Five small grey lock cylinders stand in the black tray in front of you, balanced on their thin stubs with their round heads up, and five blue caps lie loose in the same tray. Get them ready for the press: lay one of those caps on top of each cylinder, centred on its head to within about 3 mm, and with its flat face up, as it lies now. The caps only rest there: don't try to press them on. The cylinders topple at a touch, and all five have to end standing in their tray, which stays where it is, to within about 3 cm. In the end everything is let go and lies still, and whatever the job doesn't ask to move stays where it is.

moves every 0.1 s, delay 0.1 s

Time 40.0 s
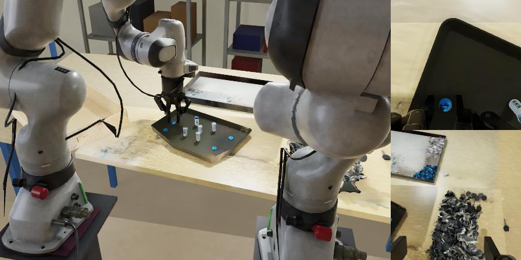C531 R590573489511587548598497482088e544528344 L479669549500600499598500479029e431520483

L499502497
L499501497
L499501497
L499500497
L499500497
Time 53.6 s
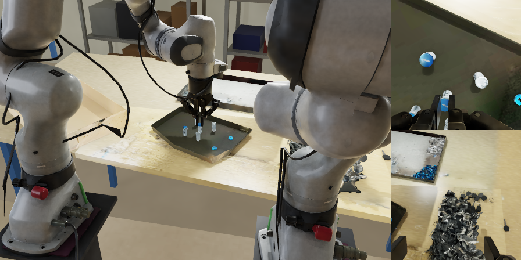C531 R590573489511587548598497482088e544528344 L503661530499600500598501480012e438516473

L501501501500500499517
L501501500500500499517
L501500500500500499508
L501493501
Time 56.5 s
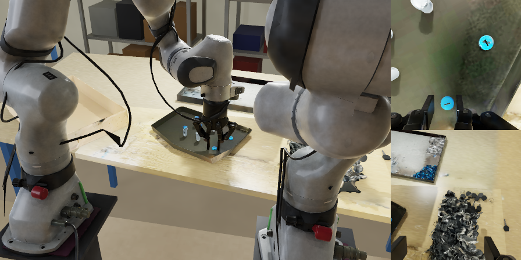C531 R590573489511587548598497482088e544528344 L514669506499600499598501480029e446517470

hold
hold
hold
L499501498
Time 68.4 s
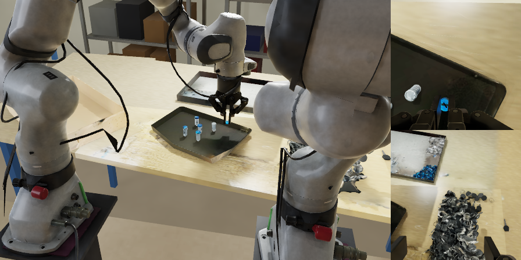C531 R590573489511587548598497482088e544528344 L524658532500600504598500481012e447521475

L469503502496502501490
L482506492496502500490
L492504489496502499490
L497503490497502499490
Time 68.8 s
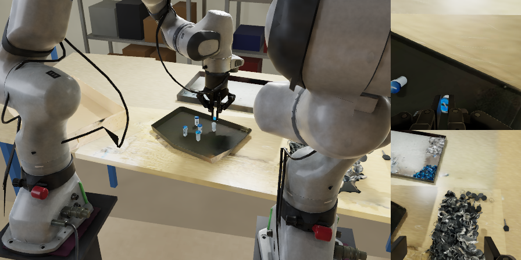C531 R590573489511587548598497482088e544528344 L516659536499600502598502481012e444520477

L498503491497501498490
L499503492497501498490
L499503492497501498490
L499502493497501498490
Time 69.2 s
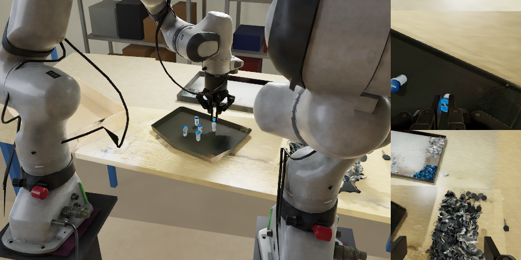C531 R590573489511587548598497482088e544528344 L515660536499600502598502481012e444520477

L499501493498501498490
L499500493498501498490
L498500493
L498500493
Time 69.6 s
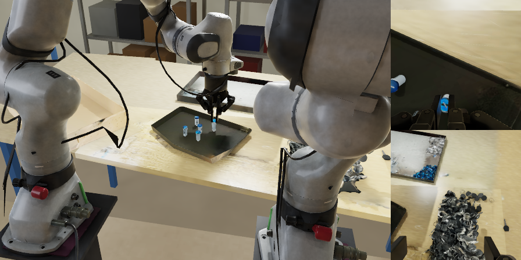C531 R590573489511587548598497482088e544528344 L515661535499600502598501481012e444521477

L498500493
L498500493
L498500493
L498500493
L498499494
L498498496
L498497498
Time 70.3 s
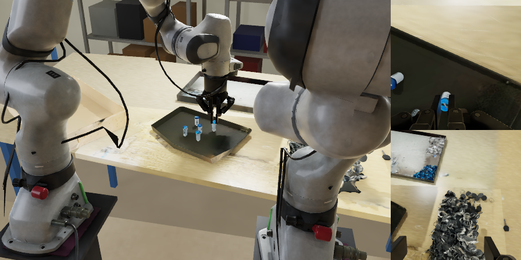C531 R590573489511587548598497482088e544528344 L515661534500600501598500480012e444521477

L498496499
L498496499
L498496499
L498496499
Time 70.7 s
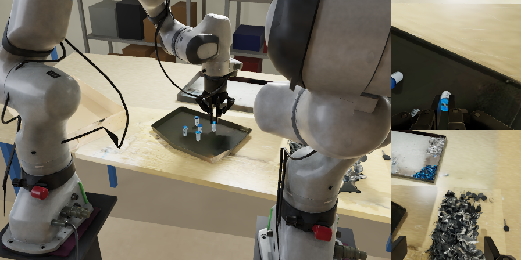C531 R590573489511587548598497482088e544528344 L515661534500600500598500480012e444521477

L499496499
L500497498
L500498498
L500499498
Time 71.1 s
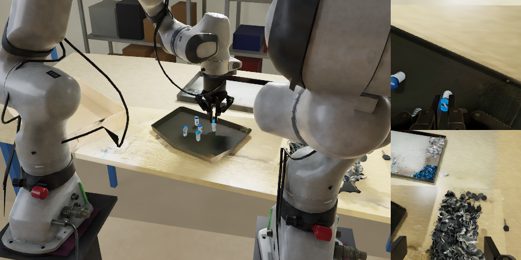C531 R590573489511587548598497482088e544528344 L515661534500600500598500480012e443520476

hold
hold
hold
hold
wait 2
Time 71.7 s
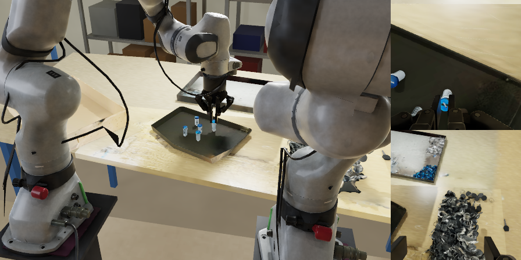C531 R590573489511587548598497482088e544528344 L515660534500600500598500480012e443520476

hold
L500501500
L500502500
L500502500
L500503501
L501503501
L501503501
L501503501
L501503501
L501503501
L501503501
L501503501
L501503501
L501503501
L501503501
L501502502
L501502502
L502501502
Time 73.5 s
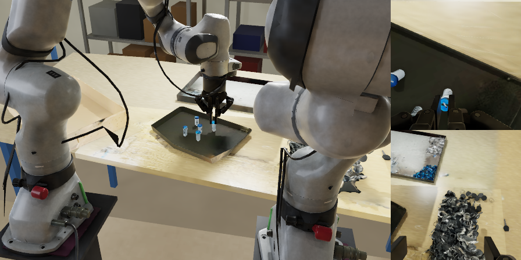C531 R590573489511587548598497482088e544528344 L515661533500600500598500480012e443520477

L502500503
L502500503
L502499503
L502499503
L502499503
L502499503
L502499503
L501500503
L501500502
L501500502
L501500502
L501500502
L501500502
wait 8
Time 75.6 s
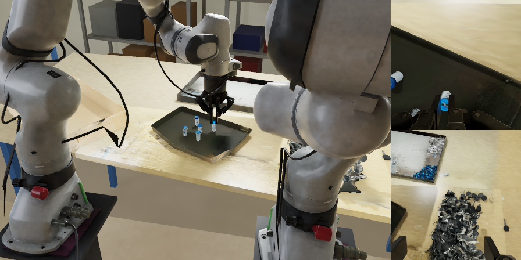C531 R590573489511587548598497482088e544528344 L515661534501600500598499480012e444521477

hold
L499500500500500501517
L499500500500500501517
L499500500500500501517
L499500500500500501508
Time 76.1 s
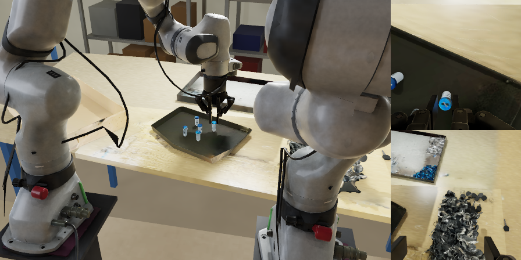C531 R590573489511587548598497482088e544528344 L515661534501600500598499480025e444521477

L499491499
L499482499
L499464499
L498448498
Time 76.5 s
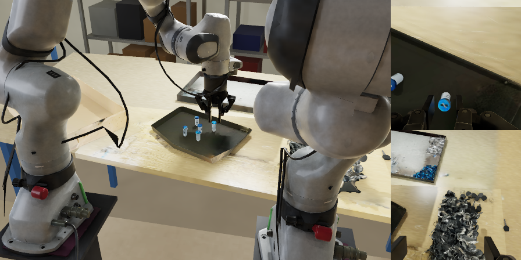C531 R590573489511587548598497482088e544528344 L516660535501600500598500480029e443520476

L497435495499500501540
L497429492499500500540
L496432489498501499540
L494438489498501499540
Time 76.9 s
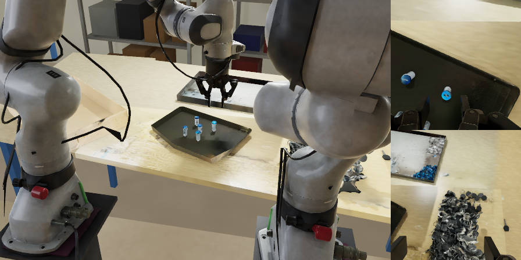C531 R590573489511587548598497482088e544528344 L517645537499600502598501481045e440515471

L494452489497501499538
L494465490497501499529
L495479490497501499519
L496489490497501499510
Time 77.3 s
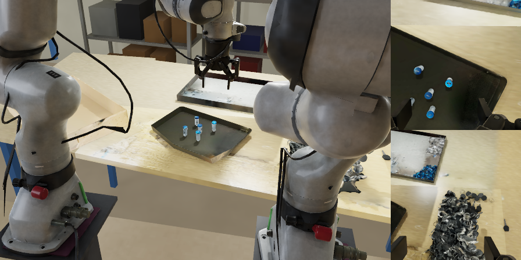C531 R590573489511587548598497482088e544528344 L516631536499600502598501481083e437511465

L496494490497501499500
L497496491497501499500
L497496491497501499500
L497496491497501499500
L497496491497501499500
L497496491497501499500
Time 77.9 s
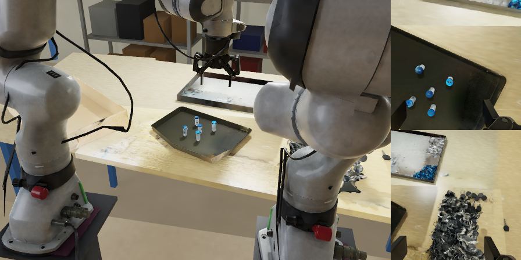C531 R590573489511587548598497482088e544528344 L516630536499600502598501481088e436510464

L496496493
L496496495
L496497496
L497498496
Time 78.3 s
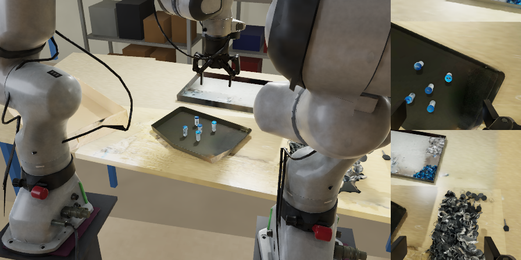C531 R590573489511587548598497482088e544528344 L516630535500600500598500480088e435510464

L497499496
L497499497
L497499497
L497499497
L498499498
L498499498
L498499498
L498499498
L498499498
L498499498
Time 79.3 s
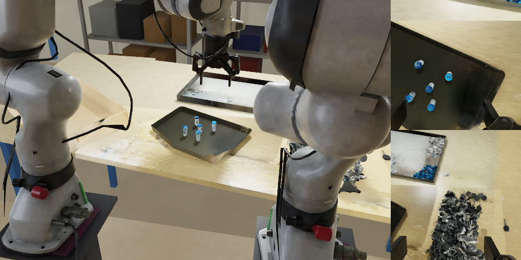C531 R590573489511587548598497482088e544528344 L515630534500600500598500480088e435510464

L498499499
hold
hold
hold
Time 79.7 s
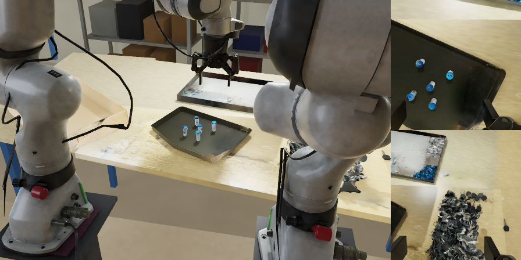C531 R590573489511587548598497482088e544528344 L515629534500600500598500480088e435509463

hold
hold
hold
hold
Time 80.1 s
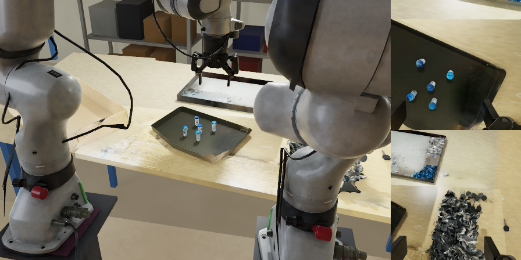C531 R590573489511587548598497482088e544528344 L515629534500600500598500480088e435509463

hold
hold
hold
hold
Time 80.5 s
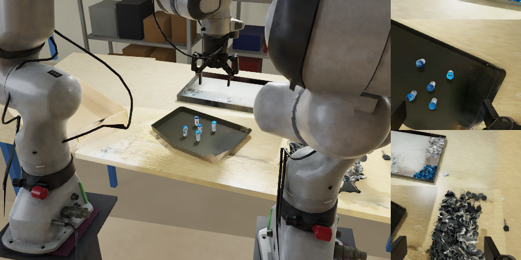C531 R590573489511587548598497482088e544528344 L515629534500600500598500480088e435509463

hold
hold
hold
hold
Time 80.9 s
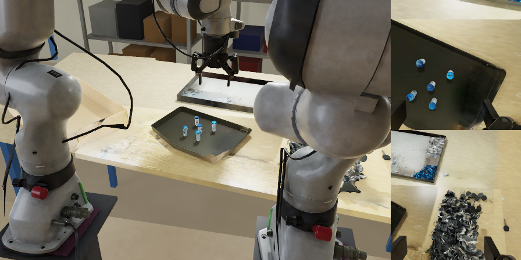C531 R590573489511587548598497482088e544528344 L515629534500600500598500480088e435509463

done
